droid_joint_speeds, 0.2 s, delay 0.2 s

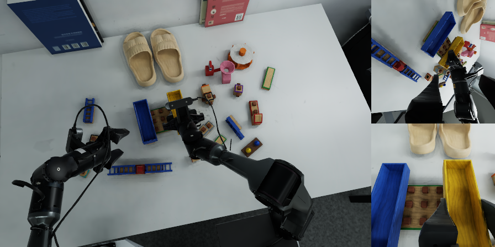R joints 43 116 -72 -71 27 98, 420 -29 67, 70 6 -71, 8 -100 -1, 52. L joints -4 77 -59 -41 53 -34, 315 161 209, 39 -56 -73, 58 -47 66, 67. Camera 118 13 930, 29 -6 -96, -19 -98 0

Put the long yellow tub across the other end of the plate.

[0.00, 0.01, -0.01, 0.00, 0.00, -0.01, 0.62, 0.00, 0.00, 0.00, 0.00, 0.00, 0.00, 0.32]
